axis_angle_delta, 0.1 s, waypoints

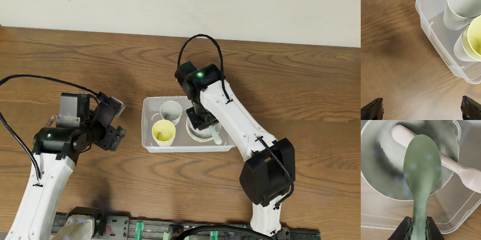R 321 -79 150, -2 -21 -98, 45 -87 18, 14. L 273 205 190, 46 -24 -85, -46 -89 0, 70. Camera 23 6 907, 37 1 -93, 6 -100 2

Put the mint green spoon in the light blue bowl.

right position: -0.1 -0.1 -4.5; rotation: -0.85 -0.18 -0.50 0.3; gripper: 0.0
left position: 0.0 0.0 0.0; rotation: 0.19 0.57 0.80 0.3; gripper: 7.0
